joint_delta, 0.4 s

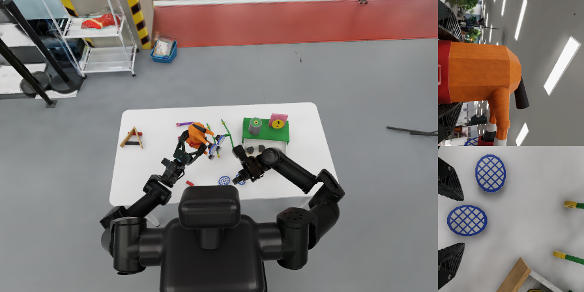R joints -43 -45 56 -104 -110 68 -57, 378 -152 38, 19 11 -98, 50 -87 0, 62. L joints -21 32 -54 -79 36 -48 -2, 524 50 266, 71 -58 40, -63 -78 0, 72. Camera -96 -15 1280, 47 -2 -88, -3 -100 0

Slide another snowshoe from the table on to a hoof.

R510517508527554494542499 L500500500500500500500459
